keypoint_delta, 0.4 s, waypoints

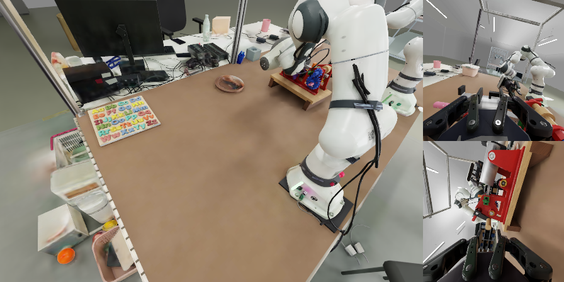R 863 518 1085, -68 5 -73, -10 98 17, 41. L 581 417 1107, 80 1 60, 58 -26 -77, 46. Camera 669, 5 76 65, 100 -7 0

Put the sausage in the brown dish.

R501500499501503499502494497 L482477506491496518496515500
